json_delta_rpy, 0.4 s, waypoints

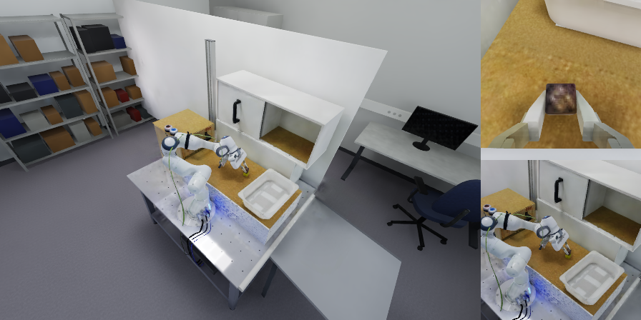R 390 -120 60, 19 -58 -79, -95 -32 1, 36. Camera -615 -879 1257, 58 48 -66, 67 -74 6

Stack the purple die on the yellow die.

{"arm": {"position": {"x": -0.8, "y": -2.5, "z": 4.2}, "rotation": {"roll": -1.5, "pitch": -0.9, "yaw": 0.5}, "grip": 0.00}}
